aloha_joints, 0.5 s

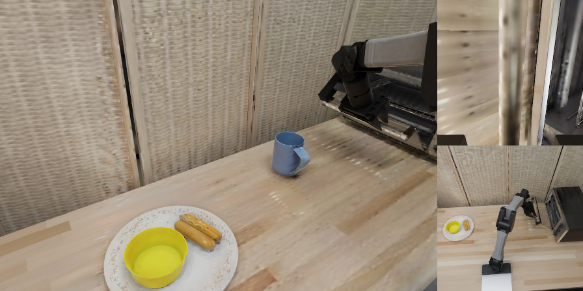R joints -27 126 107 -51 35 -35, 360 -313 131, 0 -64 -77, 3 -77 64, 24. Camera -2 468 497, 71 -48 -52, -55 -84 2
[-0.464, 2.194, 1.872, -0.886, 0.612, -0.612, 0.33]

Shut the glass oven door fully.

[-0.597, 2.216, 2.074, -0.755, 0.755, -0.881, 0.32]
